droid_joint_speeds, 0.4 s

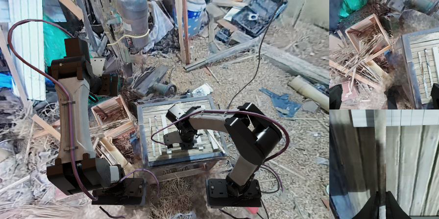R joints 45 98 50 -42 0 -54, 187 -45 29, 0 0 -100, 99 15 0, 6. L joints 12 75 91 -79 6 11, 279 271 315, 46 -1 -89, -1 -100 0, 90. Camera -152 38 869, 53 1 -85, 1 -100 -1

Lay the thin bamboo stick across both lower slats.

[0.00, 0.01, -0.01, 0.01, 0.00, 0.00, 1.00, 0.00, 0.00, 0.00, 0.00, 0.00, 0.00, 0.00]
